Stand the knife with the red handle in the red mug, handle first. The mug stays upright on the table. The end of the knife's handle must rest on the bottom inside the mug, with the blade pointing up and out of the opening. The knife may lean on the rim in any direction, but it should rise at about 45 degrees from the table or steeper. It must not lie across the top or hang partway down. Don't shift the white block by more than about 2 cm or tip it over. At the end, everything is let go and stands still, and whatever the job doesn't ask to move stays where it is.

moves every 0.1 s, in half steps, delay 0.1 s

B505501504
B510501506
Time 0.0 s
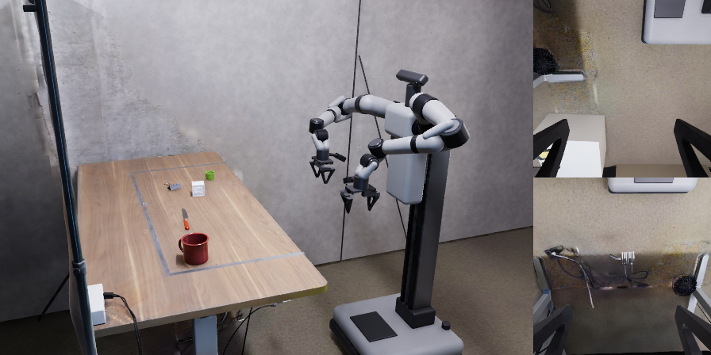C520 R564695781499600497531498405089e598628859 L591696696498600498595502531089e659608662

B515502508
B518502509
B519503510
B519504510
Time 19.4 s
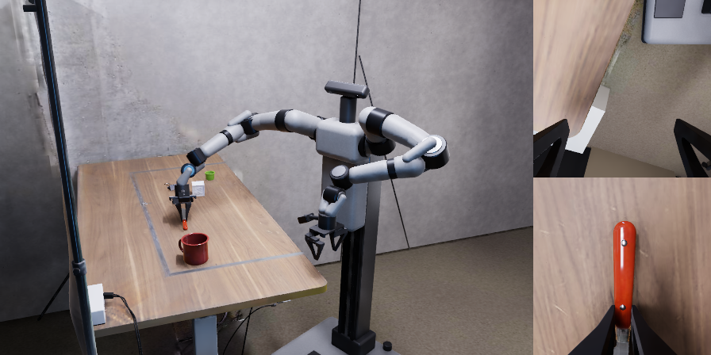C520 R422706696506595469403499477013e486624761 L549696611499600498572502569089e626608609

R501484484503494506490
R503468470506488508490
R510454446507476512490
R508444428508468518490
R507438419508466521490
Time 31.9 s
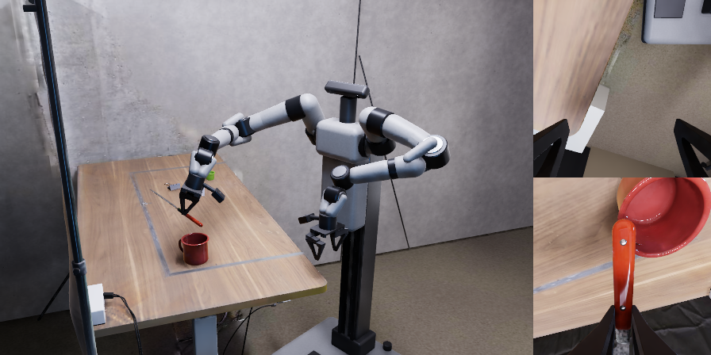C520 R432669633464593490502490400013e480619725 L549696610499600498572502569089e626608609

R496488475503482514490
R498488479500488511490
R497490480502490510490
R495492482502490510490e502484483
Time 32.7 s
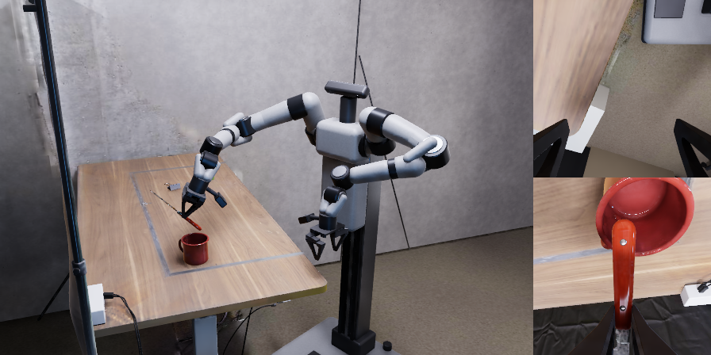C520 R433669626455588487520495402013e480618720 L549696610499600498572502569089e626608609

R494490489500494506490
R495488490500496506490
R494490489502496507490
R495490487502494507490
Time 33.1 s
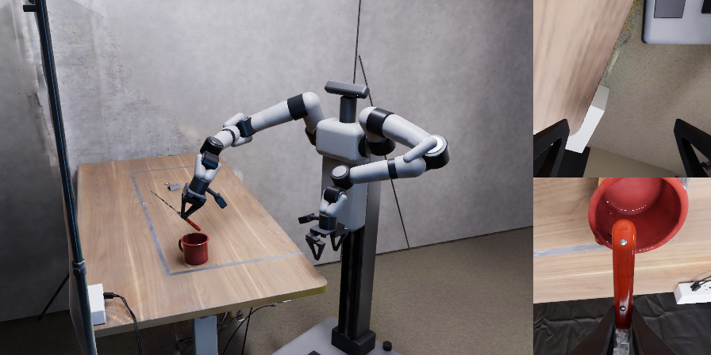C520 R433669625453587486522497403013e480618719 L549696610499600498572502569089e626608609

R497492486500492506490
R495492487500494506490
R494492489502494507490
R495490487502494507490
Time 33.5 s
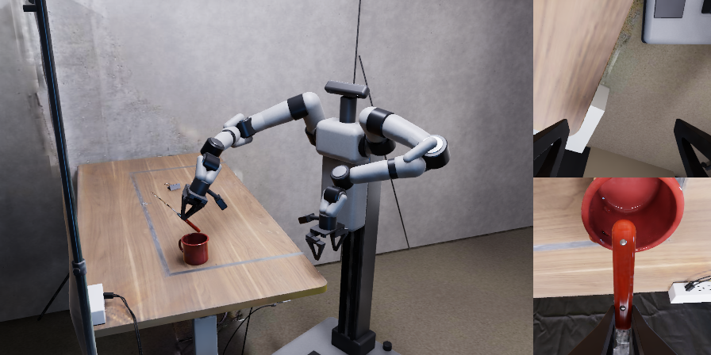C520 R434669623451586485527498404013e481618717 L549696610499600498572502569089e626608609

R497490486500494506490
R495490487500494506490
R497492489502494507490
R497492492502496504490
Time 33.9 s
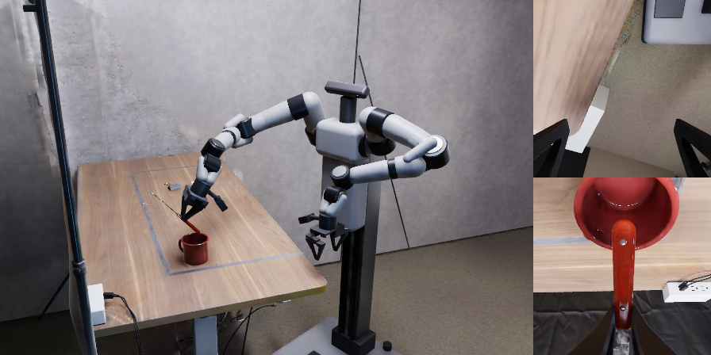C520 R434669620450585484531500405013e481618716 L549696610499600498572502569089e626608609

R496492493
R493490496
R494490497
R494488497
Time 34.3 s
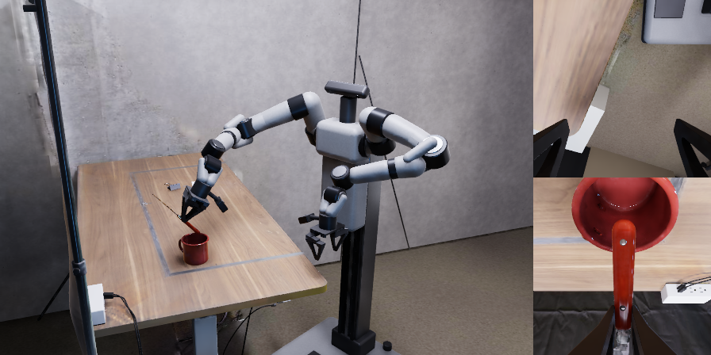C520 R434670620450585484531501405013e481618715 L549696610499600498572502569089e626608609

R494488497
R496492499
R497496500
hold
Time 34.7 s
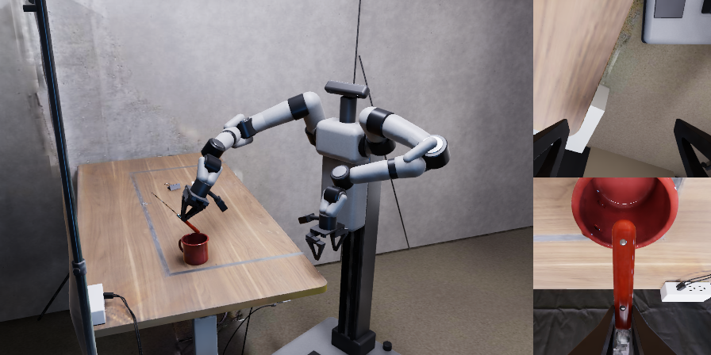C520 R434669620449585484531501405013e481618715 L549696610499600498572502569089e626608609

hold
R499510499500500503490
R500522500499498504490
R504532498499498504490
R506538500499500504490
R507536501
